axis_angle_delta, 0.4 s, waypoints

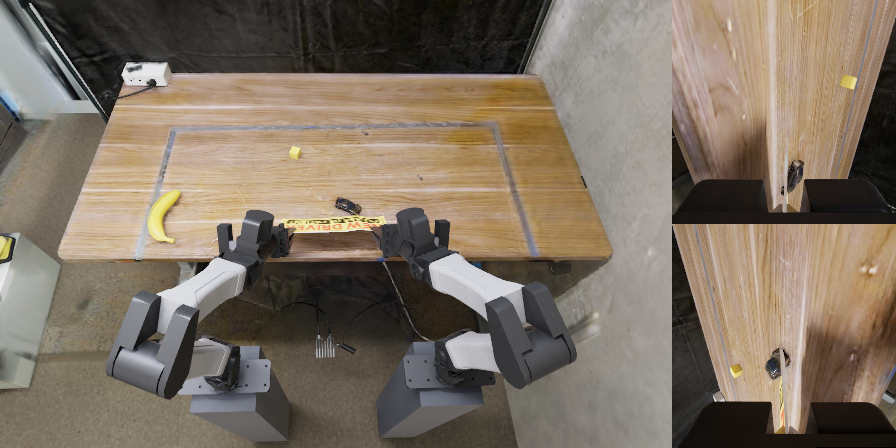R 322 -96 96, 75 19 -64, -65 0 -76, 2. L 323 100 95, 75 -17 -64, 65 0 76, 2. Camera -195 25 965, 52 -3 -85, -3 -100 2

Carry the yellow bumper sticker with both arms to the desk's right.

right position: 4.8 -10.4 2.2; rotation: 0.00 0.01 -1.00 16.5; gripper: 0.0
left position: 10.4 -11.1 2.3; rotation: 0.00 -0.02 -1.00 16.3; gripper: 0.0
